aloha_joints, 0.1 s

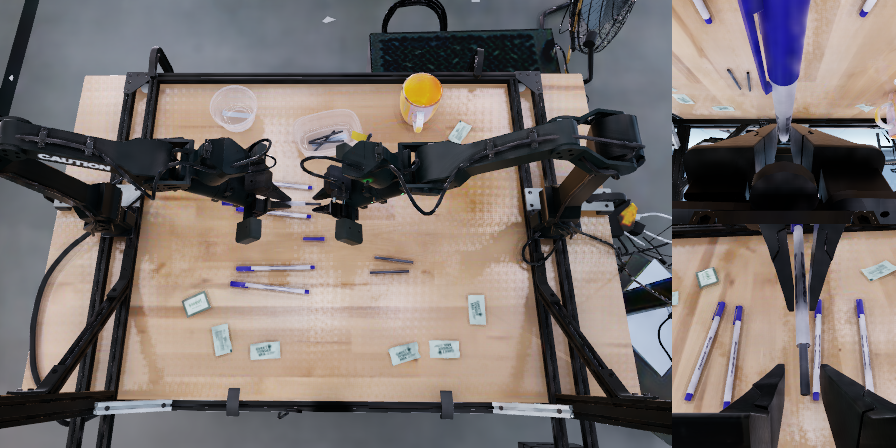R joints 1 98 65 -5 -1 1, -2 23 152, 0 78 -63, 100 0 -1, 19. L joints 1 75 45 -11 1 1, -2 86 153, 0 -76 -65, 100 -1 0, 8. Camera -309 -17 972, 31 1 -95, 1 -100 -1
[0.025, 1.305, 0.783, -0.199, 0.013, 0.014, 0.10, 0.015, 1.719, 1.133, -0.090, -0.010, 0.015, 0.24]

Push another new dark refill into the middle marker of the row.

[0.025, 1.305, 0.783, -0.199, 0.013, 0.014, 0.00, 0.016, 1.695, 1.107, -0.083, -0.004, 0.019, 0.25]
